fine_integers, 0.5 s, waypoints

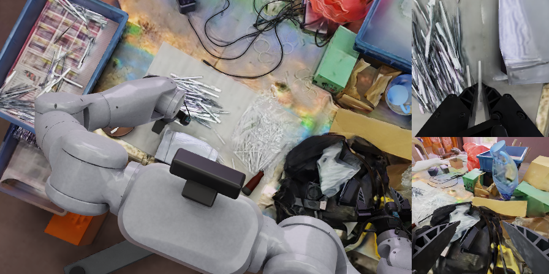R 249 -409 173, 73 30 -61, 39 -92 1, 78. L 248 202 13, 1 0 -100, -99 12 -1, 6. Camera -4 -25 1641, 14 6 -99, 38 -92 0
24941,-40924,17329,-26232,-5387,-12974,7840,24848,20176,1297,-20883,23450,-101,574

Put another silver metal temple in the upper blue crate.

24941,-40924,17329,-26232,-5387,-12974,7840,24772,20361,2497,-20779,23543,-40,200
